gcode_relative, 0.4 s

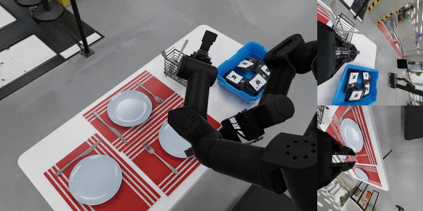R 312 178 141, 48 45 -76, -2 87 50, 23. L 587 -196 162, 41 -71 -58, -91 -40 -15, 13. Camera 38 577 1059, 44 -40 -80, -68 -73 -1

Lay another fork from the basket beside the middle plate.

T1 G91 G1 X0.0 Y0.0 Z0.0 A0.0 B0.0 C0.0 S24.7
T2 G91 G1 X0.7 Y-12.3 Z55.8 A0.0 B0.0 C0.0 S0.0
